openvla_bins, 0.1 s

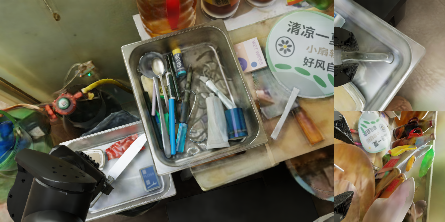R 678 -125 542, -50 -46 74, 80 -57 19, 92. L -194 228 972, 11 36 93, -78 -55 30, 23. Camera 757, 1 -28 -96

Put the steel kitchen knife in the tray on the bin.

128 128 128 128 128 128 255 128 129 135 128 128 128 0
